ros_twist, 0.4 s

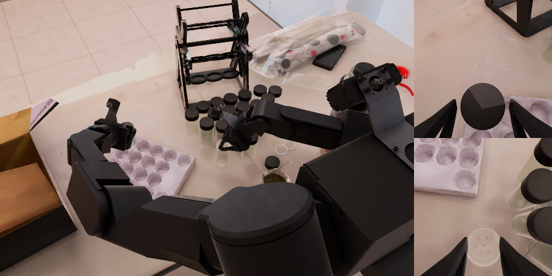R 444 -8 105, 40 41 -82, 71 -71 0, 35. L 640 224 93, 56 -60 -57, -73 -68 0, 57. Camera -118 344 897, 58 -30 -76, -47 -88 0

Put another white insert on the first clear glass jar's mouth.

right_twist: {linear: {x: -0.002, y: -0.001, z: -0.002}, angular: {x: 0.00, y: 0.01, z: 0.00}}
right_gripper: {position: 0.031}
left_twist: {linear: {x: 0.000, y: 0.000, z: 0.000}, angular: {x: 0.00, y: 0.00, z: 0.00}}
left_gripper: {position: 0.058}
